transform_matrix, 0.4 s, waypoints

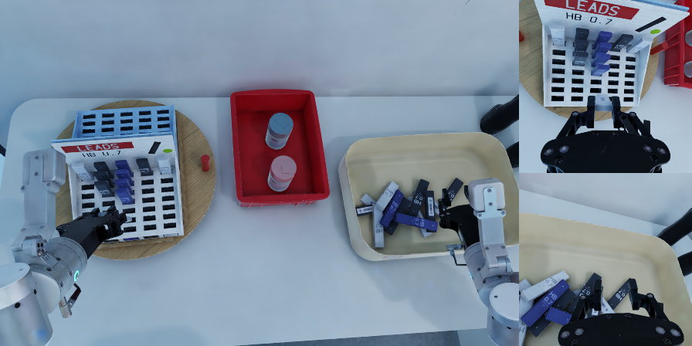R 531 -241 143, 86 -14 -50, 5 -94 34, 31. L 484 373 200, 61 -11 -78, 9 -97 21, 19. Camera 300 203 868, 35 -10 -93, -3 -99 10
right matrix: 0.516 0.045 0.856 0.531 0.317 -0.938 -0.141 -0.241 0.796 0.344 -0.498 0.143; gripper: 0.031
left matrix: 0.786 0.093 0.611 0.484 0.202 -0.973 -0.113 0.373 0.584 0.212 -0.784 0.200; gripper: 0.019

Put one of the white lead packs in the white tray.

right matrix: 0.772 -0.144 0.620 0.559 -0.025 -0.980 -0.196 -0.282 0.636 0.136 -0.760 0.126
left matrix: 0.818 0.096 0.567 0.511 0.111 -0.994 0.009 0.423 0.564 0.056 -0.824 0.197; gripper: 0.007
